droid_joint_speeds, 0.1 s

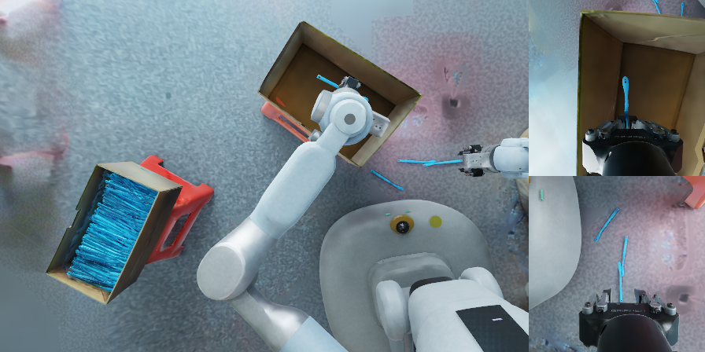R joints 19 61 -122 86 64 -18 -6, 296 -220 218, -9 8 -99, 99 -11 -10, 41. L joints -9 -51 45 -89 22 11 72, 568 134 511, 27 -12 -96, -75 59 -28, 6. Camera 478 250 1515, -9 11 -99, -19 -98 -10

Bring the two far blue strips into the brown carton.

[-0.13, 0.01, 0.01, -0.07, 0.01, 0.00, 0.10, 0.60, -0.01, -0.06, 0.07, 0.16, -0.03, -0.20, 0.05, 1.00]
